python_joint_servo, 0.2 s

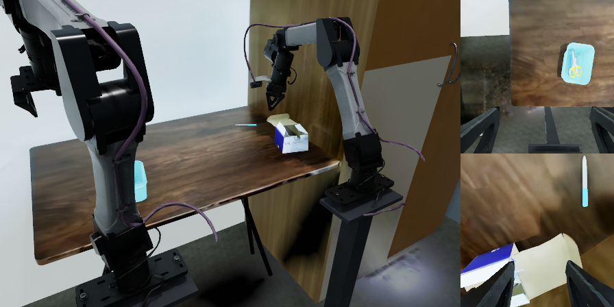R joints -6 124 111 -68 -9 -59, 456 -334 132, 16 14 -98, 80 -60 5, 49. L joints 12 74 90 -79 5 12, 272 352 308, 44 0 -90, -1 -100 0, 89. Camera -462 357 549, 76 -43 -48, -49 -87 0
right.servo_j([-0.109, 2.170, 1.936, -1.191, -0.156, -1.031])
right.gripper.move(0.049)
left.servo_j([0.209, 1.299, 1.562, -1.385, 0.095, 0.205])
left.gripper.move(0.089)

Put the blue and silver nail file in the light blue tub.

right.servo_j([-0.098, 2.257, 2.040, -1.119, -0.245, -0.933])
right.gripper.move(0.048)
